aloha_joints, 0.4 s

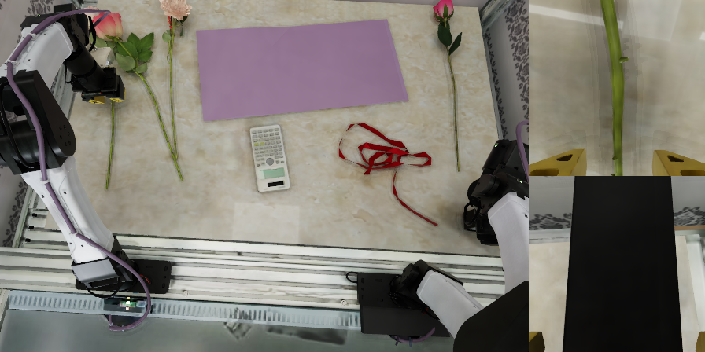R joints -26 69 35 -40 36 63, 161 -489 88, -5 -63 -77, -100 7 1, 74. L joints 14 130 103 -64 1 6, 422 412 33, -1 0 -100, 15 -99 0, 31. Camera 10 5 796, 29 1 -96, 6 -100 1
[0.253, 2.262, 1.801, -1.111, 0.018, 0.097, 0.34, -0.447, 1.207, 0.619, -0.697, 0.623, 1.099, 0.79]

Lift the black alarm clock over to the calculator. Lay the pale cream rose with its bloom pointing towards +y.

[0.256, 2.277, 1.768, -1.055, 0.026, 0.074, 0.33, -0.447, 1.207, 0.619, -0.697, 0.623, 1.099, 0.80]
